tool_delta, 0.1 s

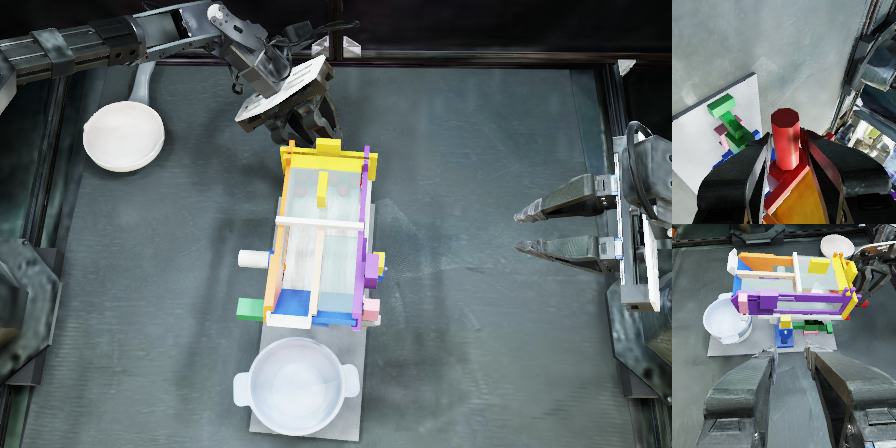R 173 563 198, -87 48 10, 11 -1 99, 20. L -16 748 380, 64 66 -38, 72 -70 0, 20. Camera 868, -1 94 35, 100 1 0

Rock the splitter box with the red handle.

R500500500500500500501 L492509488502506507497
